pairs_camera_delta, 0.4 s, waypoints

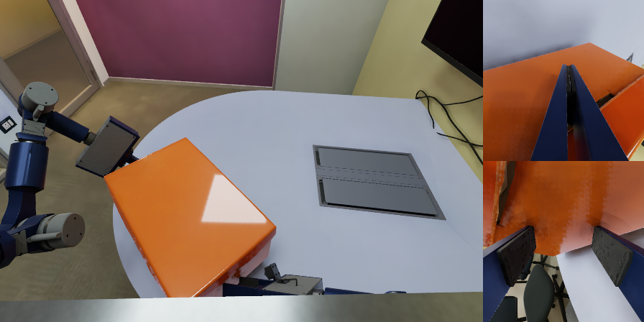R -11 281 513, -87 13 48, 50 23 84, 60. L -287 24 717, 63 46 62, 62 -78 -5, 0. Base. Head 0 45. Camera 668, 0 -69 -72

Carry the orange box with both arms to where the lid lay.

R: position x=+0 y=+0 z=+0 rotation rx=-0.1 ry=+0.0 rz=+0.0 grip=+1 | L: position x=+0 y=+0 z=+0 rotation rx=+0.0 ry=+0.0 rz=-0.1 | base forward=+6 left=+10 turn_left=+2.3 | head pan=+0.1 tilt=+0.0
